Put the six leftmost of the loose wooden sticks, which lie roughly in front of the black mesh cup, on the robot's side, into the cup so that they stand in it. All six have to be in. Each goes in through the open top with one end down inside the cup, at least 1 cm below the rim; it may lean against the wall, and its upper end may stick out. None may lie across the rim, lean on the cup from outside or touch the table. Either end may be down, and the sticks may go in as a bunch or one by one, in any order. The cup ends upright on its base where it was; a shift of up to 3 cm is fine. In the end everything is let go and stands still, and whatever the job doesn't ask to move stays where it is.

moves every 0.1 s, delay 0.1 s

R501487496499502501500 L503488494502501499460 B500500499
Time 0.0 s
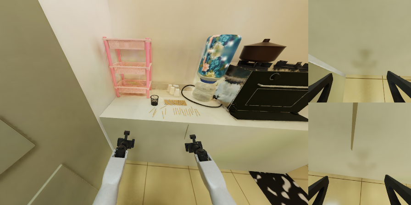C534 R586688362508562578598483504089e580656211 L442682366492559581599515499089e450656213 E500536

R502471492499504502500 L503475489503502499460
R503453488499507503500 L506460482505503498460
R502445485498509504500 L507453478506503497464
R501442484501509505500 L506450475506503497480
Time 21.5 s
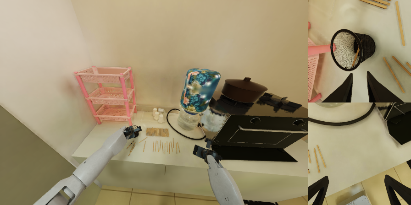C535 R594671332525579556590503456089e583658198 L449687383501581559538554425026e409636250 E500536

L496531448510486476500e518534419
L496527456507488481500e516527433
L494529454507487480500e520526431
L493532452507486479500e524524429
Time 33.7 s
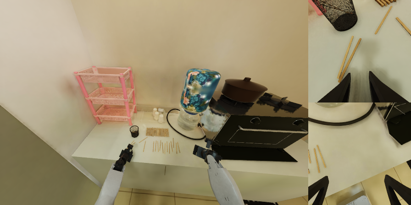C535 R594671332525579556590503456089e583658198 L448711355512556582591527468030e446658204 E500536

hold
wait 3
L499499504500504500494
L499499509500508501494
L497498515500512501500
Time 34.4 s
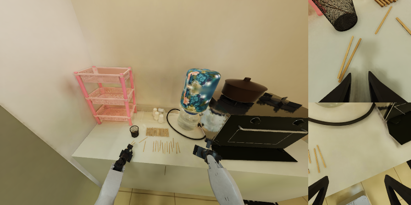C535 R594671332525579556590503456089e583658198 L448712355514556582590526466026e445658205 E500536

L493493520501513501500
L493493516501509501500
L494495513501507501500
L499498510500508500500
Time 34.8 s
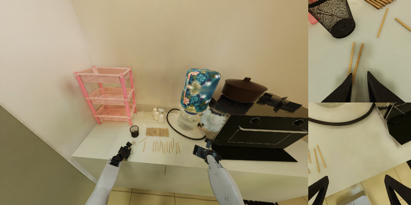C535 R594671332525579556590503456089e583658198 L445711361525555580584528454024e437656211 E500536

L501500509499508500500
L498496510500506500500
L497495511501506500500
L497496510500506501500
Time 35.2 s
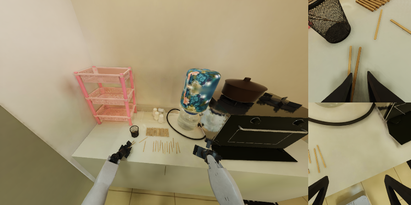C535 R594671332525579556590503456089e583658198 L446712363533555576580527446024e433655216 E500536

L499497509500507501500
L500496507500505500500
L498497504
L500497501
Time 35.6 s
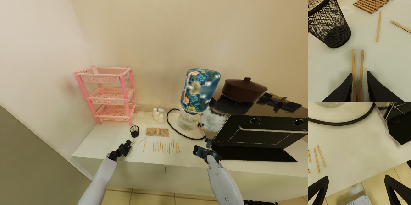C535 R594671332525579556590503456089e583658198 L446711366538555574576528441024e431654220 E500536

hold
hold
hold
hold
hold
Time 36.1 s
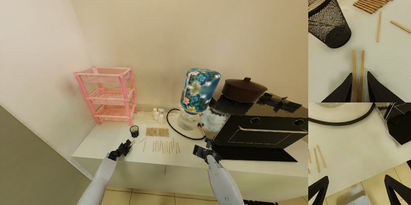C535 R594671332525579556590503456089e583658198 L446711366539555574575527440024e430654221 E500536

hold
L500503501
L499507502
L499507502
L500505501
L501503501
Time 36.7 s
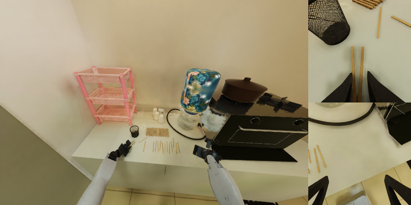C535 R594671332525579556590503456089e583658198 L445714366539556573575527440024e430654222 E500536

L500503501
L500504501
L500506500
L499506499500499501476
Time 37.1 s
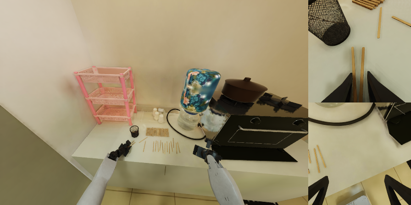C535 R594671332525579556590503456089e583658198 L445714367540555574575527439024e430654222 E500536

L500506498500499501476
L501498498500500500490
L502493496
L501485496
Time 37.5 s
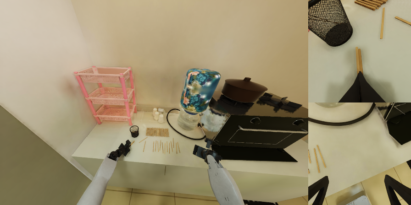C535 R594671332525579556590503456089e583658198 L445714367539554575575528441000e431654222 E500536

L500480498
L499486500
L497494500
L498500498
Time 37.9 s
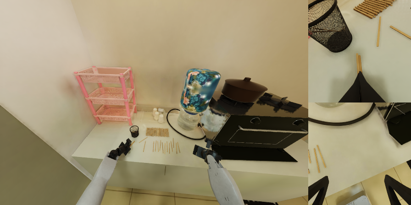C535 R594671332525579556590503456089e583658198 L446709367539554574575528440000e430654221 E500536

L498500498
L498500498
L498500499
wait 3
L493501496499498500518
L489502493499497500518
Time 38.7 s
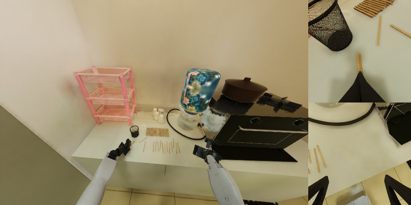C535 R594671332525579556590503456089e583658198 L445709367539555574575528440002e430654220 E500536

L488503491500497500514
L494501494
L495500496
L495498497500499500500
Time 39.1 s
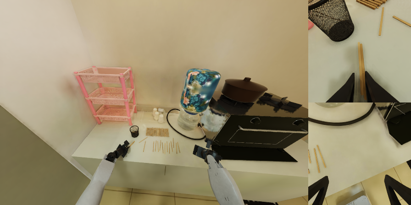C535 R594671332525579556590503456089e583658198 L442711363537556574577527442017e429654217 E500536

L493498497
L494499497500498501500
L494500496
L495500496
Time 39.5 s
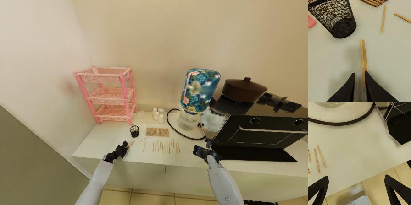C535 R594671332525579556590503456089e583658198 L439711362535556575578527443017e429654216 E500536

L496500498500499500500
L498499500
L500497501
L500497501
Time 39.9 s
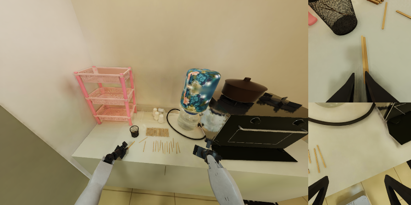C535 R594671332525579556590503456089e583658198 L438712361534556575578527444017e429654215 E500536

L500498501
L500498501
L500498500
L500498500
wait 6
L502501502501499500500
L504504503
L503505503
L503505502
L502503502
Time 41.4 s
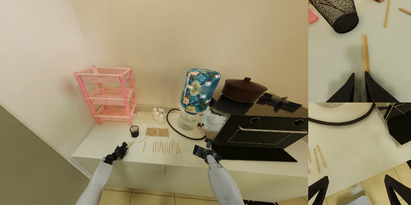C535 R594671332525579556590503456089e583658198 L437714362533556576579527446017e429654216 E500536

L502503502
L501503499
L499501496
L497501493
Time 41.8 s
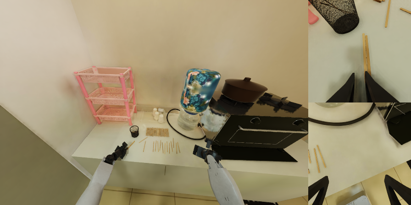C535 R594671332525579556590503456089e583658198 L437714362533555577579528446017e429654216 E500536

L495501490
L494502489
L494502489
L494502490
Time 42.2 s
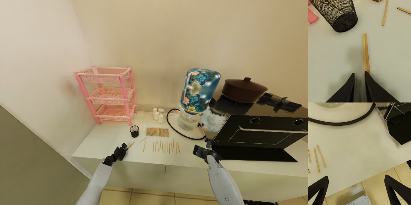C535 R594671332525579556590503456089e583658198 L437714359534554577579528446017e429654213 E500536

L495502491
L497497494
L499492497
L501491494499500500514
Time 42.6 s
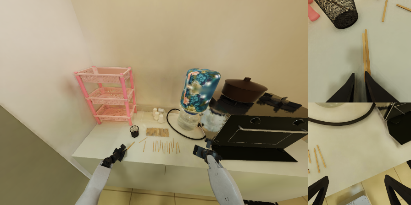C535 R594671332525579556590503456089e583658198 L435714357533555577579528446017e428654211 E500536

L504490492500500499514
L503495493500500499507
L501500495
hold
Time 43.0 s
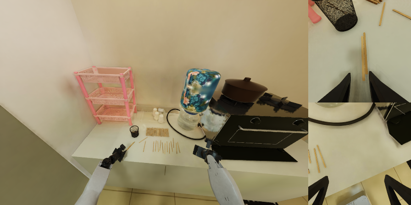C535 R594671332525579556590503456089e583658198 L436711355533554577580528446030e428654208 E500536

hold
hold
hold
L501501507499501501488
L502503514498502501488
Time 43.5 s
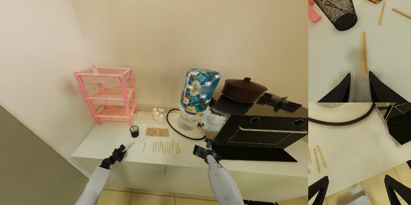C535 R594671332525579556590503456089e583658198 L436711355533555577580527446027e428654208 E500536

L501502513499501501494
L500500509
L500503502
L500507499
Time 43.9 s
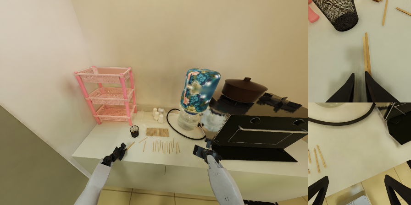C535 R594671332525579556590503456089e583658198 L436713358534556576579527445017e428654212 E500536

L501505500
L501504501
L500503499
L498503496
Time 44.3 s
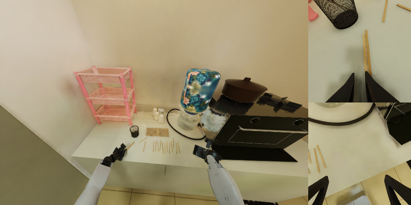C535 R594671332525579556590503456089e583658198 L435714358534555576579527445017e428654213 E500536

L496502493
L495502490
L495503488
L494503488
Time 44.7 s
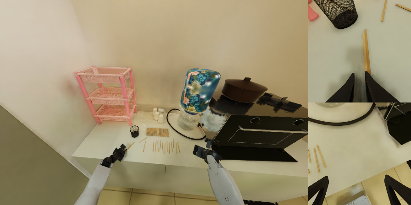C535 R594671332525579556590503456089e583658198 L435714357534555577579528445017e428654211 E500536

L494503490
L495503491
L497499494
L498494495
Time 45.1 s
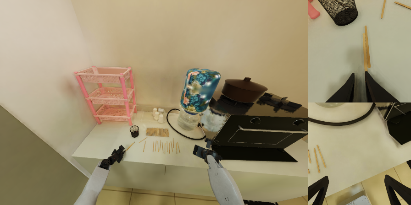C535 R594671332525579556590503456089e583658198 L433714354534555577579528445017e426653209 E500536

L502492496499501500513
L505490498500501500513
L504493499500500500508
L502496500
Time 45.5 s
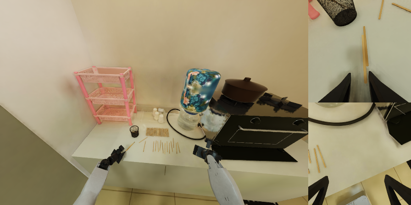C535 R594671332525579556590503456089e583658198 L434712353534556576579527445029e426653207 E500536

hold
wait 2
L501503499
L503506497
L503507498
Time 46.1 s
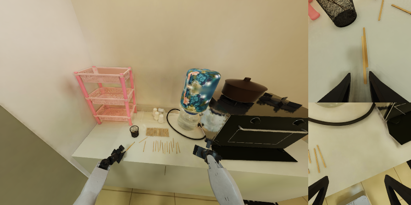C535 R594671332525579556590503456089e583658198 L434712353534556576579527445030e426653207 E500536

L501506499
L502505500
L502504501
L502505501
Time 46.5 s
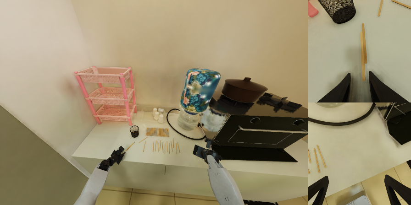C535 R594671332525579556590503456089e583658198 L433714352534556576579527445030e426653207 E500536

L502506500
L502507499500500500470
L502507499500500500470
L501496500499501503484
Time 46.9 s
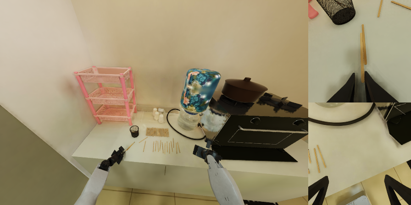C535 R594671332525579556590503456089e583658198 L434715353535554577579528445010e426653207 E500536

L500485502499501505500
L502469507499503509500
L502458511499504512500
L501449517498506516497
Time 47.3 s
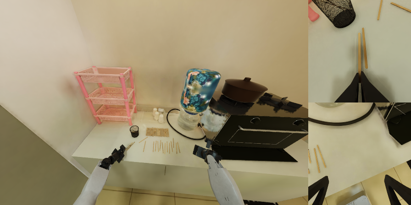C535 R594671332525579556590503456089e583658198 L435709354531559575576532443004e424652208 E500536

L500445522498506518497
L500444526499507518497
L499446527498506518497
L499455528496506518497
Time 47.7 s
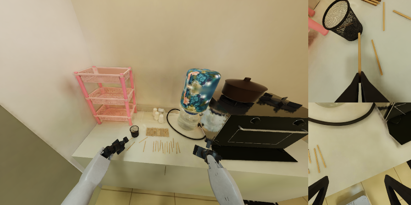C535 R594671332525579556590503456089e583658198 L436691361522569569561546435004e414648215 E500536

L499460530496506518497
L499464533496506517497
L498468533495505516497
L498474529495504514497
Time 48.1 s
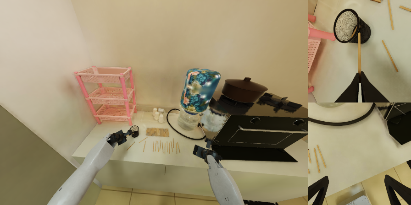C535 R594671332525579556590503456089e583658198 L437679370510578561543552426004e406641231 E500536

L498476526495504512497e492479540
L497481518498502507497
L495487511
L497498502
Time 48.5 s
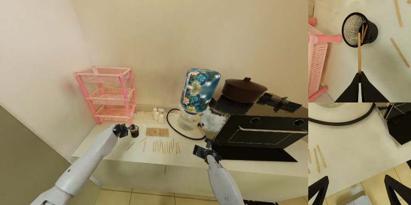C535 R594671332525579556590503455089e583658198 L437672378503583556533552422004e403635243 E500536

hold
hold
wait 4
L504500509498501504497
L509502518495502508497
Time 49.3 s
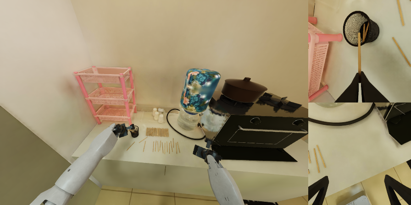C535 R594671332525579556590503456089e583658198 L436674378501583556532553421004e404635245 E500536

L514499529492503510497
L517494538492503511497
L513492530495502508497e520489538
L513502527494502509497e526491537
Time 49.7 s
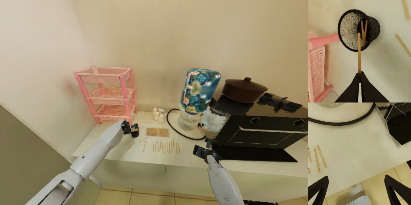C535 R594671332525579556590503456089e583658198 L440677386491588547522548415004e408631258 E500536

L517514524491502510497
L514511515494502506497
L514508514496501504497
L510515513494501505497
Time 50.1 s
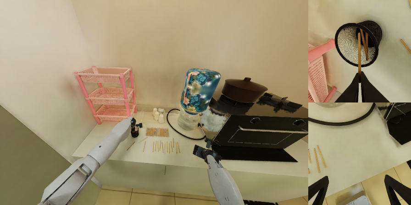C535 R594671332525579556590503455089e583658198 L446683392482591538515541410004e418629270 E500536

L504517510495500505497
L506511506497500502497
L507503503499501500514
L502499502500501500509
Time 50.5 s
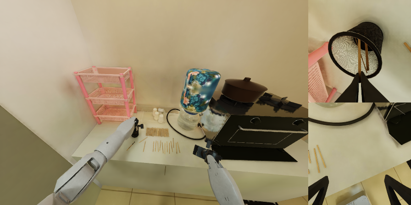C535 R594671332525579556590503456089e583658198 L447690395476592533513536408005e424628275 E500536

L501496502500500500506
L499496501
L500496501
L500496502
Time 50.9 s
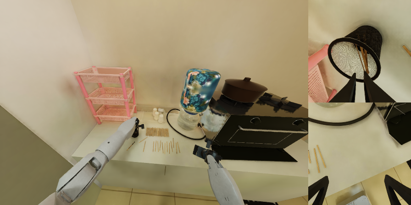C535 R594671332525579556590503456089e583658198 L448690395477592533512536408013e425628275 E500536

L502494500504500497505
L503491498507499493505
L507494490510498489500
L510499483511496488500
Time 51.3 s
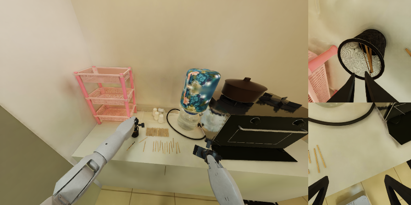C535 R594671332525579556590503456089e583658198 L449686396483590541515543411016e424630272 E500536

L518506474510495487500
L525508470509494486500e510531455
L528510470509493486500e519533453
L532510470510492485500e526533451
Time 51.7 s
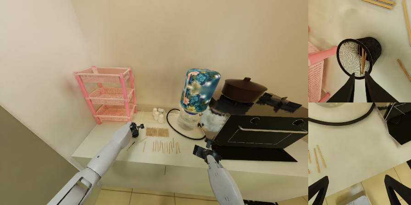C535 R594671332525579556590503456089e583658198 L453685390493584554530553421016e423639257 E500536

L531516468510491484514e531532449
L527521467509489484514e537531448
L523525466507487484508e544528448
L523528466506486484500e550524450
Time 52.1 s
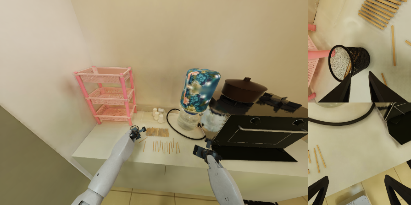C535 R594671332525579556590503456089e583658198 L461688382500575566549557435029e434650241 E500536

L524528467506486484500e553520452
L524528469505486484500
L523526471505487485500
L521523473506487486500
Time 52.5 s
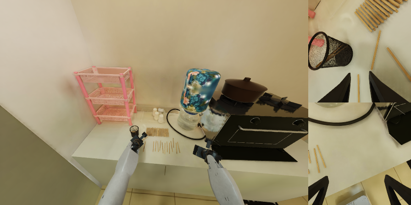C535 R594671332525579556590503456089e583658198 L467697371499568573572551453030e452658224 E500536

L519521474506487486500
L518521475505488486500
L514515482503493491500
L511512486502494493500e510498485
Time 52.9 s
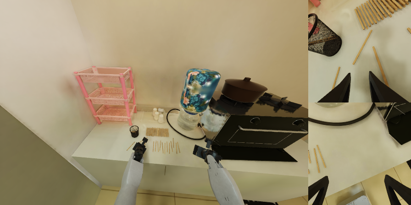C535 R594671332525579556590503456089e583658198 L473704363497561579587541471030e469659212 E500536

L507508489503493493500e504498488
L504509488503494494500
L504510488502495495500
L504508491501497496500
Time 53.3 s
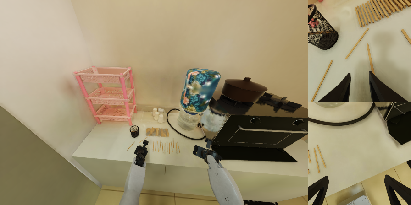C535 R594671332525579556590503456089e583658198 L475707360495557582592535481030e472659208 E500536

L506505493500498497500e492499495
L504504494501497497500e488500495
L501505494501497497500
L496506493501496498500
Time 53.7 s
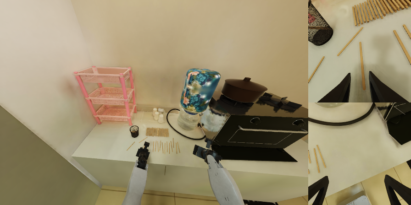C535 R594671332525579556590503456089e583658198 L478709358495556583594530485030e472659206 E500536

L502507492501497497500e496499494
L504505494501498497500e491499496
L503503496
L496501498
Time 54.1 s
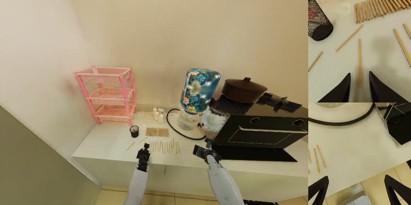C535 R594671332525579556590503456089e583658198 L480711356495555584596527488030e472659204 E500536

L496500499
hold
hold
L498503498499500499500
L497507498
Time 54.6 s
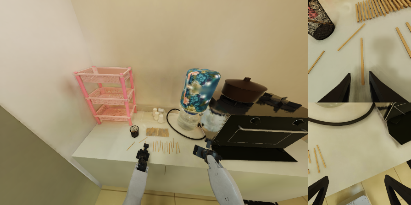C535 R594671332525579556590503456089e583658198 L478711356494555583595528489030e471659204 E500536

L498507499
L499506499e487500503
L500504501e485500504
L498504502
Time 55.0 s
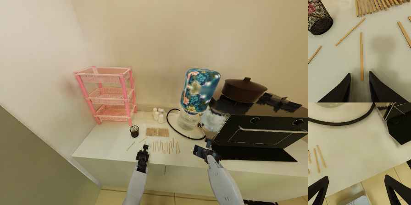C535 R594671332525579556590503456089e583658198 L478714355494555583596527489030e469659204 E500536

L498504502
L500506500
L500506499498500500470
L500507498498500500470e491499503
